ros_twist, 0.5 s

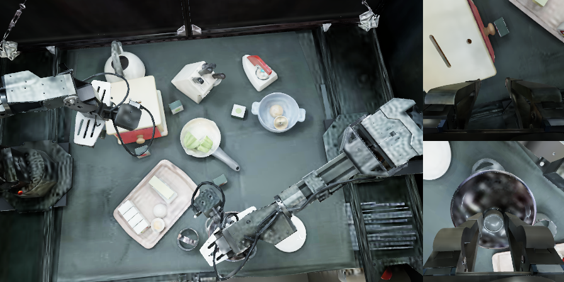R -214 -72 112, 0 -3 -100, -53 85 -3, 25. L 80 226 162, -1 0 -100, -97 25 1, 34. Camera -191 -25 909, 27 -2 -96, -9 -100 -1

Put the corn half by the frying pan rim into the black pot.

right_twist: {linear: {x: 0.002, y: -0.005, z: -0.021}, angular: {x: 0.00, y: 0.00, z: 0.00}}
right_gripper: {position: 0.000}
left_twist: {linear: {x: 0.000, y: 0.000, z: 0.000}, angular: {x: 0.00, y: 0.00, z: 0.00}}
left_gripper: {position: 0.033}
